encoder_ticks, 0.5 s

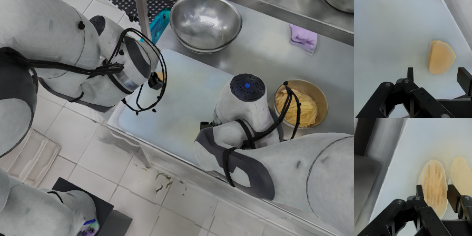R joints 14 15 21 -137 -10 152 19, 404 -1 57, 0 0 -100, -40 92 0, 38. L joints 3 10 -9 -146 -64 168 93, 499 268 71, 30 -24 -92, 62 78 -1, 64. Camera 127 11 876, 31 15 -94, 44 -90 0
2210,2224,2284,487,1929,3773,2263,38,2079,2157,1943,392,1325,3961,3101,64

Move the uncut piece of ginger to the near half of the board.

2214,2236,2275,485,1916,3786,2272,39,2110,2207,1924,431,1252,3972,3193,63
